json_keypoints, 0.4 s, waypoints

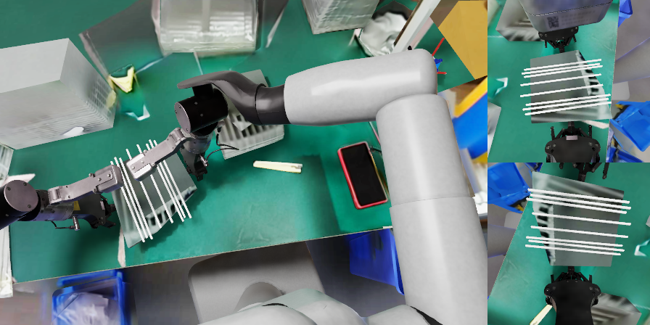R 401 31 68, -7 31 -95, 98 21 0, 0. L 376 238 69, 0 -32 -95, -100 -3 0, 0. Camera 142 -52 860, 28 -5 -96, -34 -94 -5
{"right": {"points": [409.2, -6.2, 181.9, 391.0, 28.6, 68.0, 410.6, 32.9, 68.0]}, "left": {"points": [375.4, 277.2, 182.4, 365.8, 237.9, 69.0, 385.8, 238.5, 68.9]}}

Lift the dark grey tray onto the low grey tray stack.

{"right": {"points": [414.4, -18.6, 195.9, 395.6, 18.9, 83.0, 415.2, 23.4, 83.0]}, "left": {"points": [386.0, 250.4, 195.2, 376.2, 209.4, 82.5, 396.2, 209.5, 82.4]}}
